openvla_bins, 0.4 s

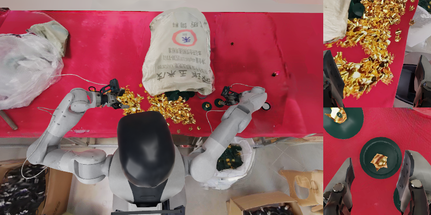R 444 -54 1213, -55 5 84, 45 -82 35, 56. L -195 -45 933, 84 -4 55, 33 83 -45, 94. Camera 1168, 2 -38 -92

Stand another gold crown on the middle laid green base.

133 133 77 127 151 184 212 128 128 128 128 128 128 191
